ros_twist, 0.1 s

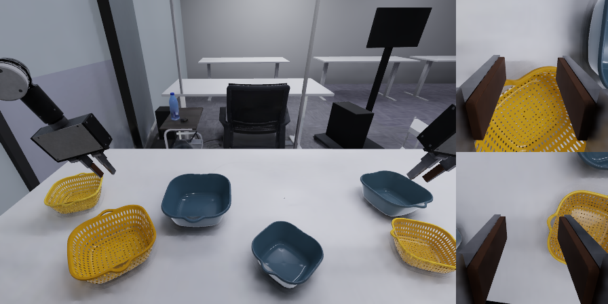R 536 -435 243, 28 18 -94, -1 -98 -19, 31. L 632 353 190, 22 -25 -94, 1 -97 26, 31. Base. Camera 129 -1 537, 87 1 -49, 1 -100 -1

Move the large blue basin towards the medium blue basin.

right_twist: {linear: {x: 0.000, y: 0.000, z: 0.000}, angular: {x: 0.00, y: 0.00, z: 0.00}}
right_gripper: {position: 0.030}
left_twist: {linear: {x: 0.124, y: -0.398, z: -0.222}, angular: {x: -0.24, y: 0.18, z: -0.07}}
left_gripper: {position: 0.030}
cmd_vel: {linear: {x: 0.003, y: 0.002}, angular: {z: -0.02}}
